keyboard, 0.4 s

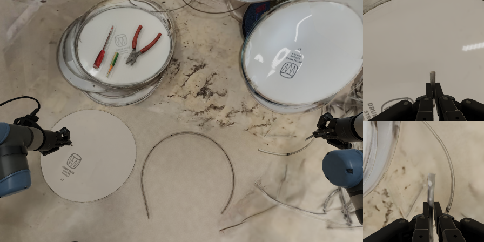R 490 639 60, 0 100 0, 46 -1 -89, 9. L -491 740 34, 0 100 -1, 67 1 74, 5. Camera 794, -1 99 17, 100 1 0

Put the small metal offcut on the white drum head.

R> x8 L> a30 f13 s54 q6 x5
